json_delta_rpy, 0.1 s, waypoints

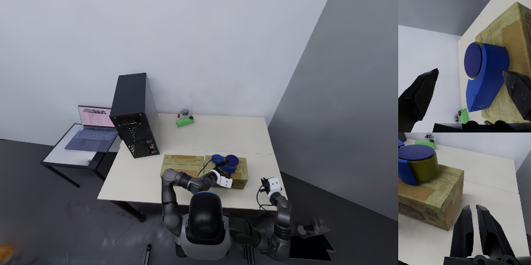R 249 -308 214, 89 24 -39, 29 -96 7, 5. L 287 -105 261, 66 -65 -37, -44 7 -90, 83. Camera -127 14 1055, 64 4 -77, 5 -100 -1

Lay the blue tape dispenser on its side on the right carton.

{"right": {"position": {"x": 0.6, "y": -0.1, "z": -0.3}, "rotation": {"roll": -0.3, "pitch": -0.2, "yaw": -0.2}, "grip": 0.05}, "left": {"position": {"x": -4.8, "y": -0.1, "z": 5.9}, "rotation": {"roll": -0.7, "pitch": -0.4, "yaw": -0.1}}}
